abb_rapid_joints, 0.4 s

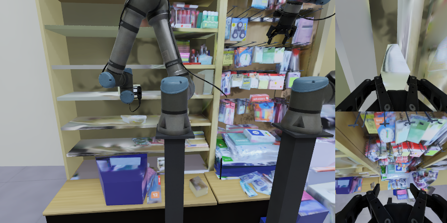R joints -73 -54 -112 -77 84 14, 371 -352 1025, 48 1 -88, 0 -100 0, 88. L joints -19 -109 -134 -117 -32 -90, 494 598 728, 98 18 -2, -2 0 -100, 63. Camera -716 333 887, 97 -2 -25, -2 -100 0
T_ROB_R: MoveAbsJ [-73.4,-53.8,-112.2,-77.3,83.8,14.3], vmax, fine, tool0;
T_ROB_R: g_MoveTo 87.6;
T_ROB_L: MoveAbsJ [-19.4,-109.1,-133.7,-117.3,-31.5,-89.6], vmax, fine, tool0;
T_ROB_L: g_MoveTo 62.6;

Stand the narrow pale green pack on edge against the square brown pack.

T_ROB_L: MoveAbsJ [-22.7,-101.5,-137.7,-122.8,-41.4,-85.9], vmax, fine, tool0;
T_ROB_L: g_MoveTo 22.9;
